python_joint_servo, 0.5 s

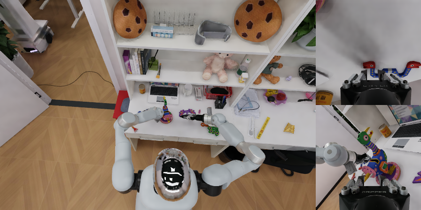R joints -17 32 -41 80 86 -28 -42, 533 -146 170, 29 88 -38, 58 -47 -66, 35. L joints -12 -78 98 -61 18 30 63, 642 208 11, 42 48 -77, -75 66 0, 27. Camera -86 42 1442, 49 1 -87, 0 -100 -1
right.servo_j([-0.302, 0.559, -0.707, 1.388, 1.496, -0.491, -0.732])
right.gripper.move(0.035)
left.servo_j([-0.214, -1.360, 1.707, -1.057, 0.310, 0.525, 1.101])
left.gripper.move(0.027)

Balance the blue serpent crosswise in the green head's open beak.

right.gripper.move(0.036)
left.servo_j([-0.194, -1.352, 1.679, -1.049, 0.350, 0.523, 1.112])
left.gripper.move(0.000)
